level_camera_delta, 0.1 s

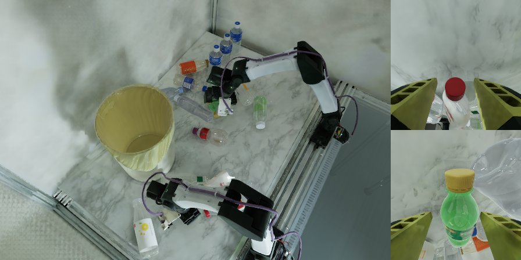R 91 987 730, -27 95 15, -96 -26 -9, 82. L -40 1001 255, 14 99 10, -62 0 79, 61. Camera 1029, -1 86 51, 100 1 0

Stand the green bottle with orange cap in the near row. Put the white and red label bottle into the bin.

R492511504500500502499 L500500500500500500499
